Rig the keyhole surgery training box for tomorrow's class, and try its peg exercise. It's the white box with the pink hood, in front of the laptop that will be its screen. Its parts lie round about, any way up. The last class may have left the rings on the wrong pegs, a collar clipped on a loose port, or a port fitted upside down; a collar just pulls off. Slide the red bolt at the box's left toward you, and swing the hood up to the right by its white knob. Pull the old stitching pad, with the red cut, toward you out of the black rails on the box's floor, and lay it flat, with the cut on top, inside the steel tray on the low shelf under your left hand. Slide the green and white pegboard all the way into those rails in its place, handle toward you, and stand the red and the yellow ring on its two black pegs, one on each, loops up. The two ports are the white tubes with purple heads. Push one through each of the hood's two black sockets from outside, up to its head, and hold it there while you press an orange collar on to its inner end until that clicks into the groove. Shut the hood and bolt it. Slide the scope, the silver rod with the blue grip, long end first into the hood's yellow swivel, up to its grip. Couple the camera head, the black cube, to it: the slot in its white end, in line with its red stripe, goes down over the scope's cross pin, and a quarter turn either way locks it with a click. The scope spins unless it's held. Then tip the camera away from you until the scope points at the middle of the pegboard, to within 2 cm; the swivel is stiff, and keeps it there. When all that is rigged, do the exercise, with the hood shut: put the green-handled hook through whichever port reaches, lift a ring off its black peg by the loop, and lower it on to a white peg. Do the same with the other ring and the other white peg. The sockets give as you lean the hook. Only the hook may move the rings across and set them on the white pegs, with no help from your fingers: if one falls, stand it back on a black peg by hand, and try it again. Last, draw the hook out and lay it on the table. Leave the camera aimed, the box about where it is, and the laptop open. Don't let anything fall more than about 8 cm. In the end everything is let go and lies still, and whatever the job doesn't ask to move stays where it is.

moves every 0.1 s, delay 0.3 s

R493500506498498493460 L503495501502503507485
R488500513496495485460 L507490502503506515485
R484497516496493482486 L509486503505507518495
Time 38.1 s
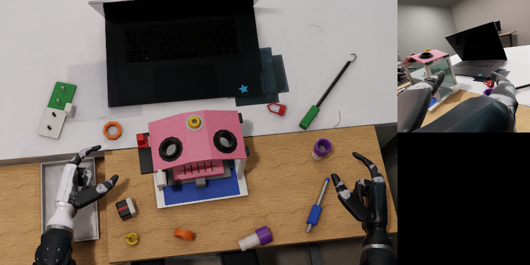C569 R573748328432485572568524570065e574766224 L454760334586509550450499587064e434770232

R484493517497493482500 L510483504505508518500
R485495518496494481500e606440537 L511485503505508518500
R487498517494493478500e603425551 L510483504505507517500
R493499518494493474500 L511483504505507517500e500496518
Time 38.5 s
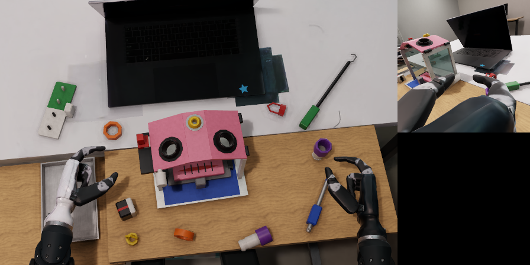C569 R567750332426500567566517573025e583763228 L455757334586524545458486589051e430769235

R494493521497492474500 L510482505505507517500
R493491524499493478500 L511483504505508517500
R492494525499493479500 L510483504505508517500
R493495526498494480500e504444554 L509484504505507518500e495491520
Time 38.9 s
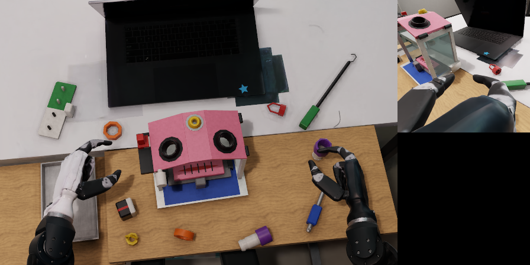C569 R560753337424525559563509577025e611742244 L458752335582543539471472592051e429767241

R494495527498494481500e497446552 L509484504506507518500e499492521
R495495528500493481500 L512482504506508517500
R495496528500494481500 L512483503505508518500
R495500526498494482500e480458541 L510482504506508519500
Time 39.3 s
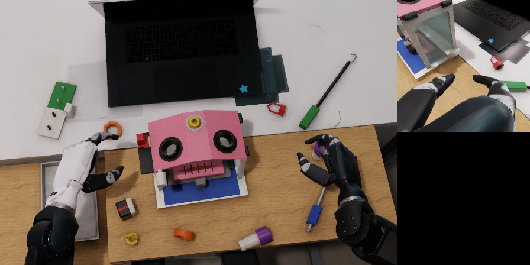C569 R555758343428550548556500583025e615723264 L461747336572560534488462592051e425764248

R494500526498493482500 L510482504506508519500e503489523
R493499526498493483500 L510483503506508519500e509491523
R491502524498493483500 L512482504506508516500
R491504524498493482500 L512486504505507516500
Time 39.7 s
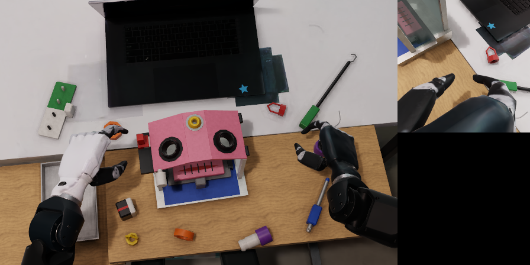C569 R555762350440570539547491588025e610708279 L465742336559575532509455589051e422759255

R491504524497494482500 L510491504505506516500e504490518
R491503523497494484500 L507495503503505509500e509497510
R491501520498494487500 L505497502
R493500517499496489500 L502499501
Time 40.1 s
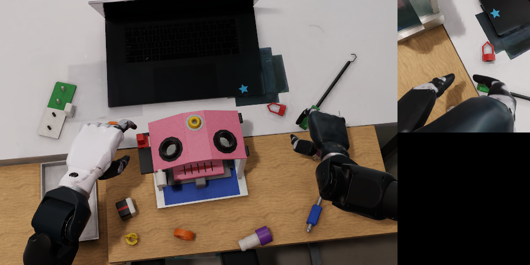C569 R554768357456585529536487592025e599698291 L468737337543584532527454584051e423756262

R495499511500498494500e477488511
R495498509500498495500
R496498510500497494500
R496499510500498495500 Le507502501
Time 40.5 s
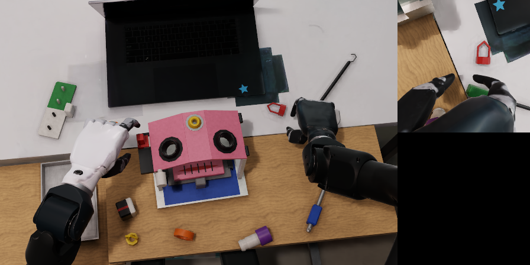C569 R553771363470593522528487595025e587694298 L469736338540586533532454583051e425755264

R496500509500498495500e477491508 Le508503501
R497501508499498494500e474490508
R494498510500496493500
R493495508501498497500
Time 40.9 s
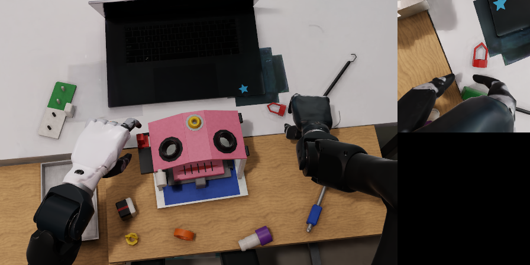C569 R552773365477595519525487596025e581692300 L470736337540586532533454582051e426755264

R496496504
R499497503
R500497503
R500497502
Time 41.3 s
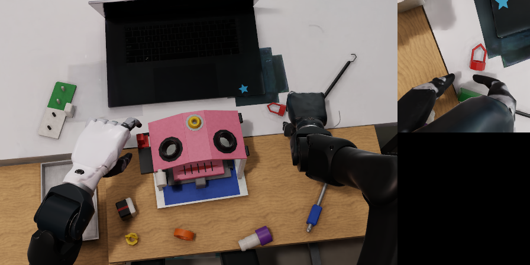C569 R551773367483597518521486597025e574690302 L470736338540586532533454582051e426756264

R500498501
R500498501
hold
hold
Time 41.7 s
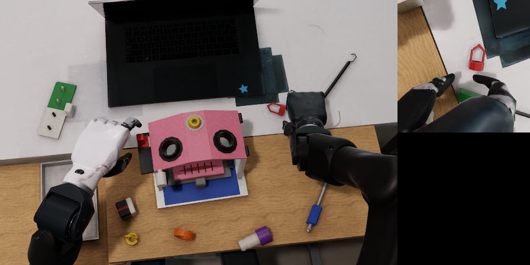C569 R551773367483597518521486597025e574690302 L470736338540586532533454582051e427756264

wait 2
R489503510500499501500 L499509501
R479507521 L499519502500499501500
R476508520 L499522501
R480517511 L502516493
R486522506 L502508488
R492522503 L502504488
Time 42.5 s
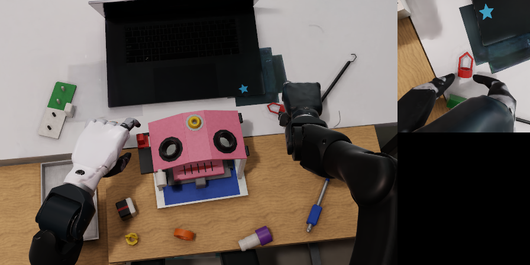C569 R548772374482597519522485596025e570693303 L469739339539586534532453582051e427757262

R495518500 L502503488
R497515498 L502503487
R498513498499499500500 L503503487
R498510498 L502502491
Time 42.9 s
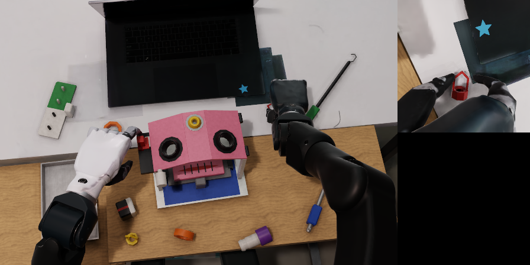C569 R543778377482596519521485597025e563700303 L470742335538586533532454582051e427760259

R500506498 L502502492
R500504498 L502502492e506505494
R500503498 L502502491e506505494
R500503498 L503502491
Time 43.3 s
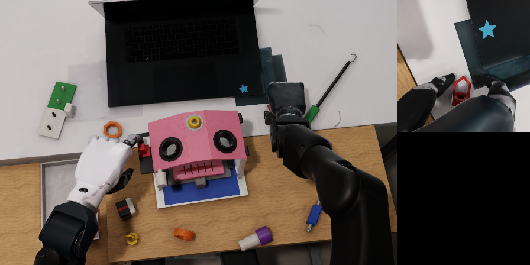C569 R542781377481596519521485597025e562704302 L470742332538586533532454582051e427761256

R500502499 L502501492
R500502499499499499477 L501502495
R499501499499499500477 L501502497
L501502498
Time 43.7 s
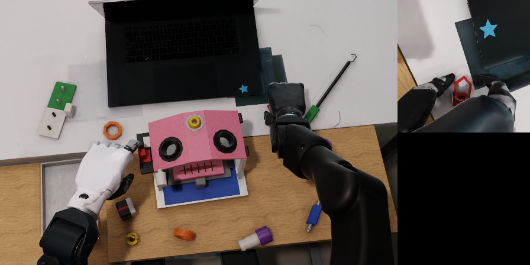C569 R542781377481596519521485597025e562704302 L471742329538586533532454583051e429762255

L501501498
L501501498
L501502498
L501502498
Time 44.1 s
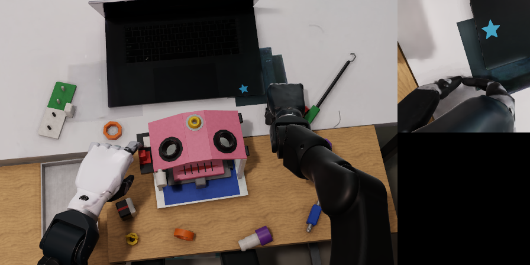C569 R542782377481597518520486597000e561704302 L471742328538586533532454583051e429762254

L501501498
L501501498
L501502498
L501502499
L501501499
L501501499
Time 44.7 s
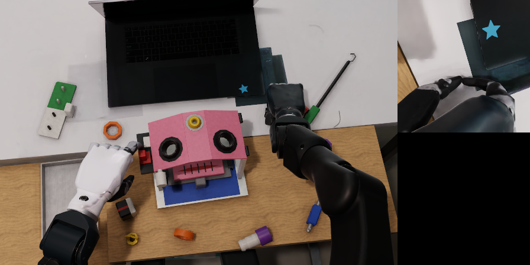C569 R542782377481597518520486597000e562703302 L471742328538586534532453583051e429762255

L501501499
L501502499
L501502499
L501501499
L501501499
R499487495502500503500 L500491501
R498473490503501507500 L499481503
R500470483505502512500 L501479501507500502500
R502471480507502516500 L503481500514499504500
R501481472506502518500 L504492496517499506490
R501486468505502518500e532492492 L505499494518499507490
R500489467505502518500e529497491 L505505492517499507500
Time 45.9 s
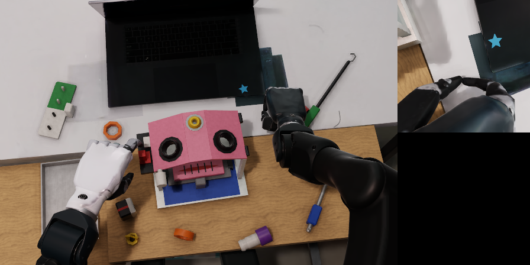C569 R538774371469592523520483596000e570697302 L471737328537585537532451581051e429761256

R500490467505501517500 L506506492517499507500
R500491468505501518500 L505507492517499507500
R500492467505501518500 L505507492516499508500
R500494466504502517500 L505509493516499508500
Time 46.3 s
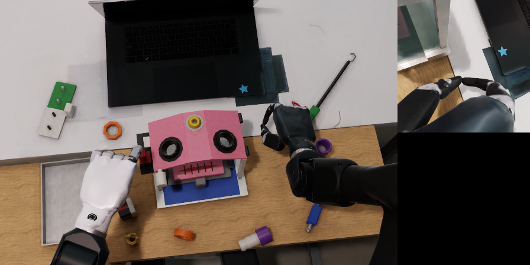C569 R536767359447579531526480595000e582694299 L472735327527575560536434566041e430766247

R499496466504502518500e533534476 L505507493517499507500
R499502466504501518500e535549466 L505509494516499507500
R505512465503503518500 L505509494516499508500
R510517476500504510500 L503508497508499505500
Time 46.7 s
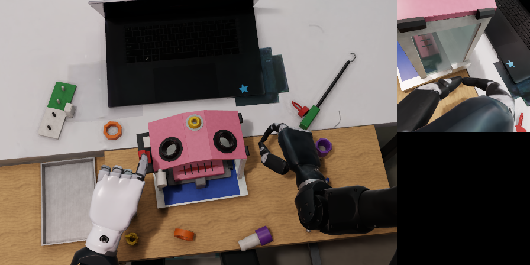C569 R533761347428559537530479593000e592700294 L473736324518558579543423547041e431769236

R506524483499503507500e510540473 L502507498507499503500
R501520489502502508500e505540474 L501501498512498504500
R502526489500503508500 L502504498510499504500
R501521489498502505500 L501504499505500502500
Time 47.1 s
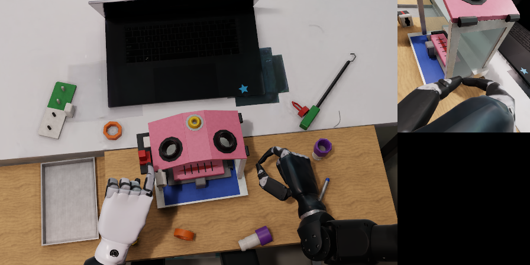C569 R532762337418541540534479592000e601716283 L475738322513544589549419533041e432770228

R500510495e502518485 L502503498509499504500
R500502499e504514485 L504502496516498507500
R503503500 L506507496517498508500
R503505498 L505508497517498507500
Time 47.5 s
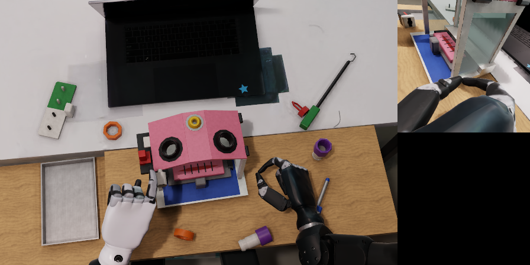C569 R532768334416534542538481591000e602726276 L476738320510532594553418522041e432771226

R501502499 L505507500512499505500e519504498
R500500501e503512486 L507506503507499504500e523504498
Re504515483 L505504504506498502500
R503502499 L506504503506499502500
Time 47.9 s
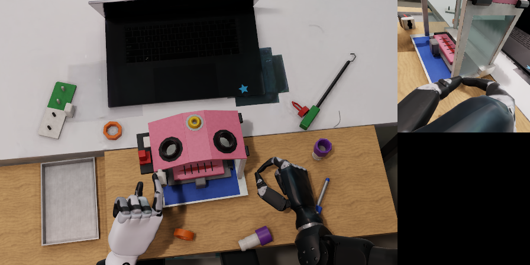C569 R532768334416533543538481590000e603730273 L478740318505509599560420504041e435771225

R501503498 L504502503504500502500
R499500500 L502499502e513501500
Re501508491 L500497502e512501499
Re501508491 L499499502
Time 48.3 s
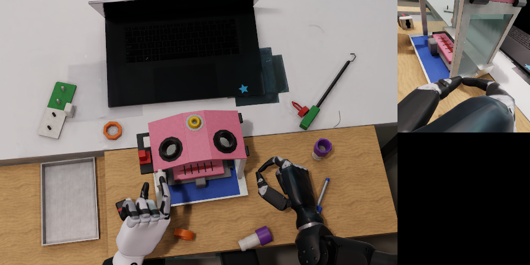C569 R532769334416533543539481590000e604732270 L480742318504502600563422499041e441773224

hold
hold
hold
hold
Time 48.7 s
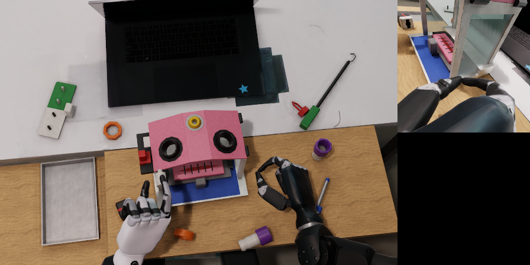C569 R532769334416533543539481590000e604734268 L480742319504500600563423498041e444773224

hold
hold
hold
L504503502
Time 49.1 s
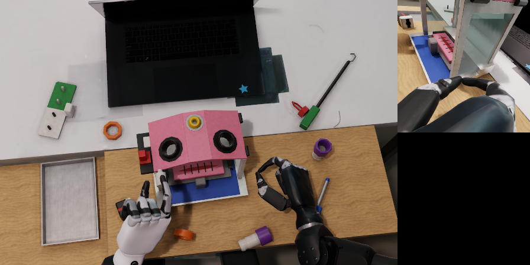C569 R532769334416533543539481590000e604734268 L480742319504500600564423497041e444773224

L507506503
L508507505
L508505505e520501502
L506502503501500500477e517501500
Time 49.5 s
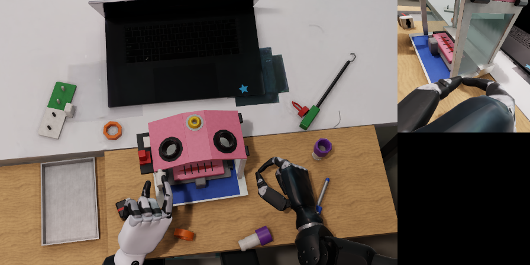C569 R532769334416533543539481590000e604734268 L481743319504500600564423498041e445773225

L501500502500499498477
L499500500500499499494
hold
hold
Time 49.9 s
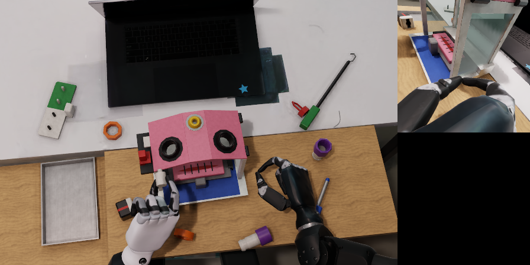C569 R532769334416533543539481590000e604734268 L484745321504500600564423497022e450773225

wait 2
L500489500500500502500
L501478500500500505500
L503469500500500506500
L505466500500500506500
L509465501501501506500
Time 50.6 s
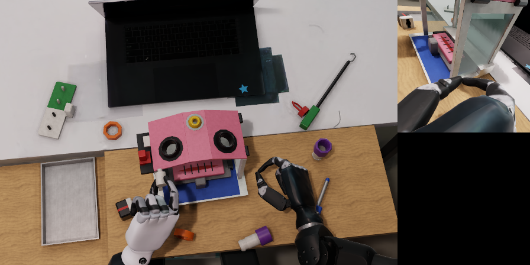C569 R532769334416533543539481590000e604734268 L484743321503501600565424499019e450773225

L511464501501501506500
L515464502501501507500
L518463502501501507500
L521464503501501507500
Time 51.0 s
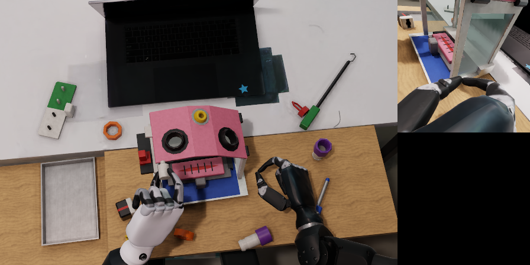C569 R532769334416533543539481590000e604734268 L486732321503504600571430501019e448773228

L524465503502501507500e496491538
L528467503502501507500e495488542
L530470503501502508500
L532473504501502508500
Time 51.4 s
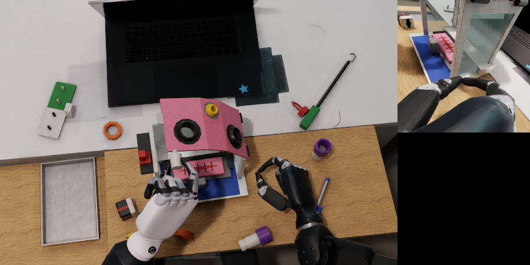C569 R532769334416533543539481590000e604734268 L493720322502506600578437502019e449771237

L534475505501502508500e507482543
L536479505500501508500e505479544
L537481505501502508500
L537486505501502508500
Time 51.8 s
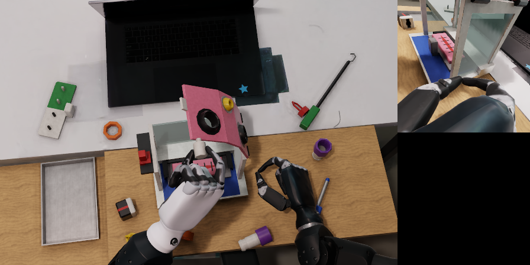C569 R532769334416533543539481590000e604734268 L504710324502507600584445502019e451767251

L536490504500501507500e512479531
L524494503500501505500e501481527
L520496502500501505500
L519497503500501504500
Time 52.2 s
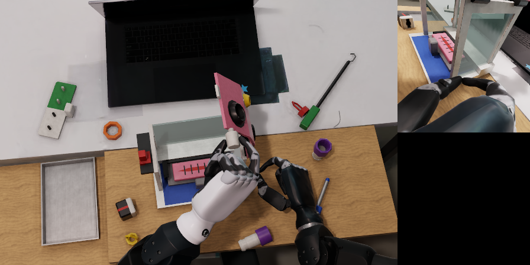C569 R532769334416533543539481590000e604734268 L517705326502508600589454502020e456760264

L519497503500501504500e501483520
L514498502500501503500e494482521
L512498501501501503500
L510499501501501503500
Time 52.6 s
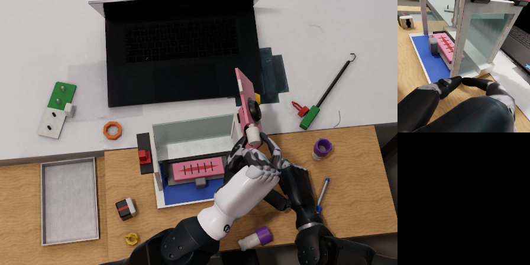C569 R532769334416533543539481590000e604734268 L525704327501510600591458503020e458755271

L509499502e495485516
L509499502500500502500e493482518
L509499501501501504500
L508499501501501503500
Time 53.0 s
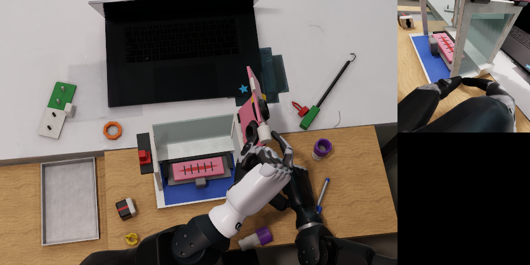C569 R532769334416533543539481590000e604734268 L529704328501510599592461503020e458751276

L506499501
L503499501501500501521e494487512
L502499500500500501521e494488511
L501498500501501502509
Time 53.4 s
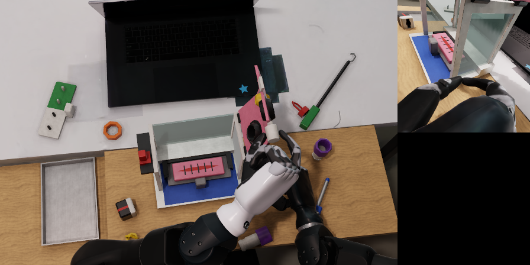C569 R532769334416533543539481590000e604734268 L532704328501510599593464502020e457746281

hold
hold
hold
hold
